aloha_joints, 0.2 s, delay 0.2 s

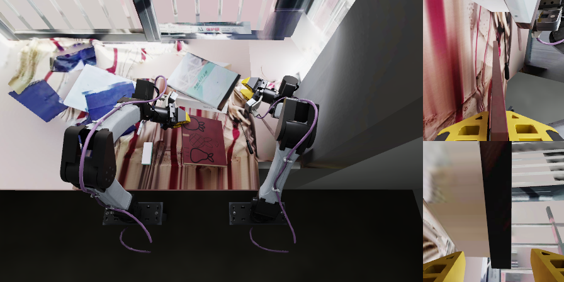R joints -15 133 72 37 -77 -113, 499 -192 80, 44 89 -9, 5 7 100, 50. L joints -9 102 61 -29 57 -25, 329 38 110, 6 -86 -51, 6 -51 86, 8. Camera -38 -43 863, 35 -2 -94, 0 -100 2
[-0.155, 1.778, 1.069, -0.514, 0.997, -0.437, 0.09, -0.254, 2.329, 1.260, 0.649, -1.346, -1.964, 0.53]

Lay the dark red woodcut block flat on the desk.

[-0.160, 1.795, 1.123, -0.589, 1.010, -0.392, 0.00, -0.249, 2.325, 1.241, 0.709, -1.316, -1.918, 0.54]
